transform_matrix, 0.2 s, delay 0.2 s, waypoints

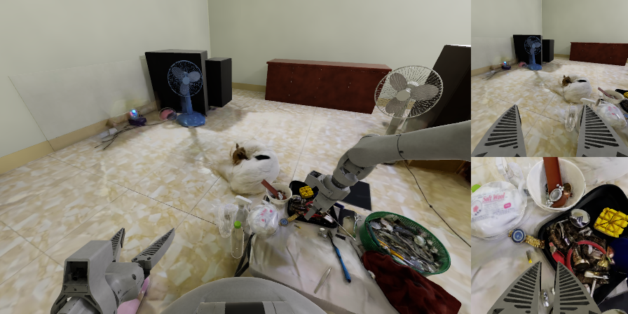R 577 -302 58, 23 12 -97, 64 -77 5, 27. L 337 246 280, 94 -3 -34, -2 -100 2, 119. Base. Camera 35 25 711, 84 -1 -55, -1 -100 0
right matrix: 0.738 0.636 0.225 0.577 0.625 -0.770 0.125 -0.302 0.253 0.049 -0.966 0.058; gripper: 0.027
left matrix: 0.341 -0.025 0.940 0.337 0.006 -1.000 -0.028 0.246 0.940 0.015 -0.341 0.280; gripper: 0.119
base: 0.000 0.000 0.000

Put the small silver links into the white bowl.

right matrix: 0.722 0.679 0.133 0.517 0.668 -0.734 0.120 -0.333 0.179 0.002 -0.984 0.042
base: 0.000 0.000 -0.001
